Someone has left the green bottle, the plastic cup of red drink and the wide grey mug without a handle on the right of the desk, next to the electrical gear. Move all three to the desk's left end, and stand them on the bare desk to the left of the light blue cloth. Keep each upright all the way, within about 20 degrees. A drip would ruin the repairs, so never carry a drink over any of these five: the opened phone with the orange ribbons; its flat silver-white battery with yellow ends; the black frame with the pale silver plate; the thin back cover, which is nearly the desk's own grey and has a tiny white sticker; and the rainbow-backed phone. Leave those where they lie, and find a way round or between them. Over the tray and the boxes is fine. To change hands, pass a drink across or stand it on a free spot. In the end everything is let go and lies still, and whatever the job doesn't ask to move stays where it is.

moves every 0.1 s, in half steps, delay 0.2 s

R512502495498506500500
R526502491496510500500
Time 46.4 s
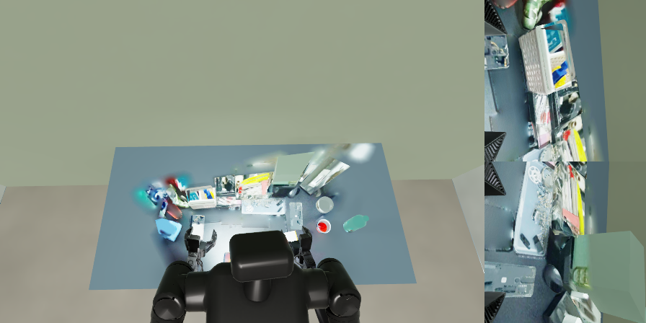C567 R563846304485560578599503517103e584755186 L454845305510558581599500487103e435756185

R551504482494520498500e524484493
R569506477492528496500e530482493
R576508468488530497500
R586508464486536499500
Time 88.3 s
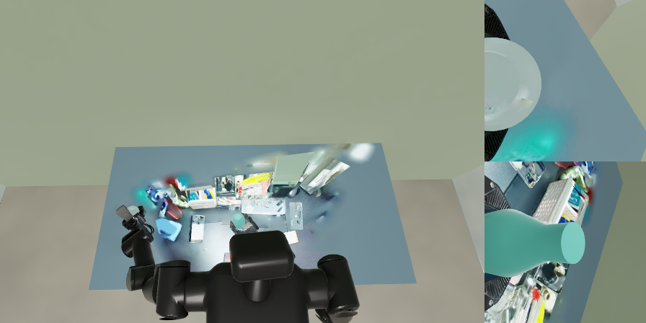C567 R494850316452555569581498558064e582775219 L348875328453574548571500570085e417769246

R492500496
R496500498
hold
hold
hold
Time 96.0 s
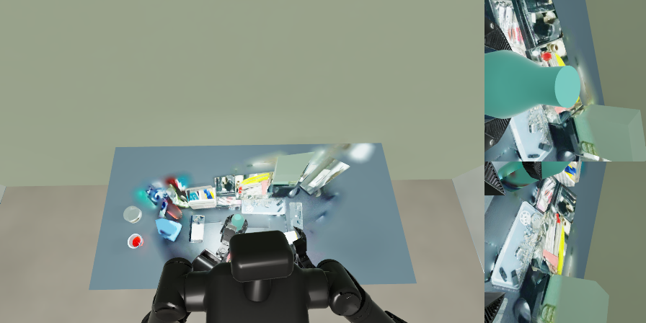C567 R549828298467555577592500539103e618742198 L499847315531556577593500463063e435769204

L501484512
L502488510
L500492508
L500496504
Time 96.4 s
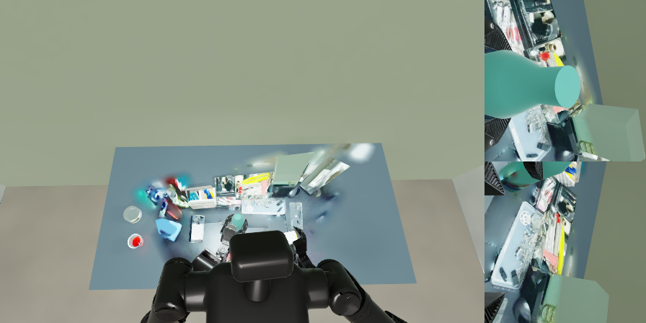C567 R549828298467555577592500539103e618742198 L499846316531555578593500463063e434769204

L500496502
hold
hold
hold
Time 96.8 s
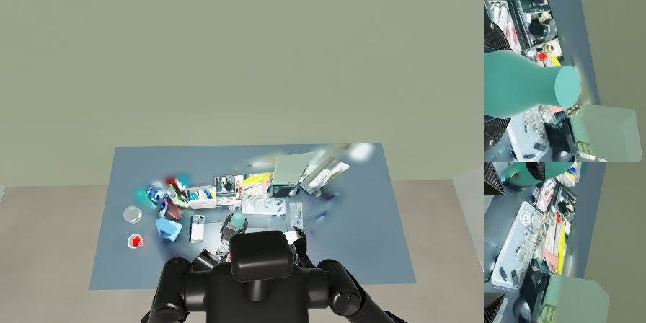C567 R549828298467555577592500539103e618742198 L499845317531554578593500463063e434770204

hold
L498488498
L494474498
L484470491500498500490
L477476485500496500490
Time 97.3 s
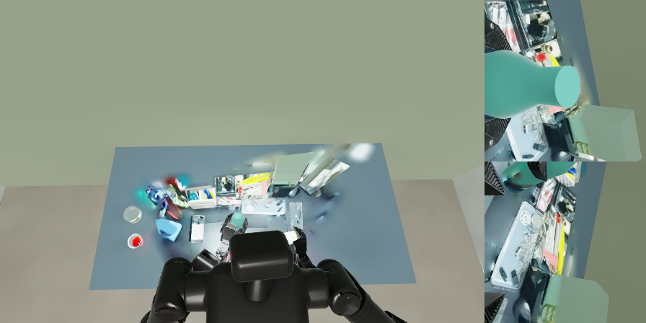C567 R549828298467555577592500539103e618742198 L499843317531554578593500463063e434769204

L457490470498490500490
L442498463498488500490
L420504448498484502490
L409506438498480502490
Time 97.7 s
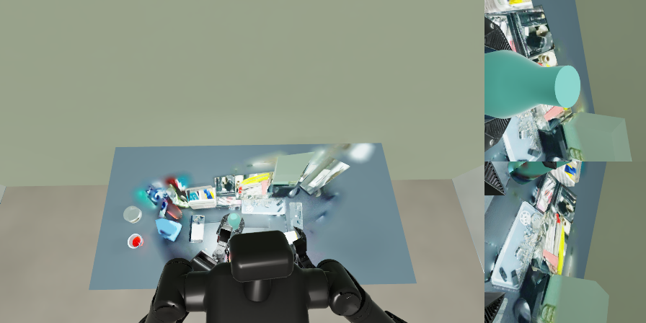C567 R549828298467555577592500539103e618742198 L493838314527553580595500468063e431765199

L409508426496478500490
L414510418496480500490
L426508408498480500490
L435512401496480502490
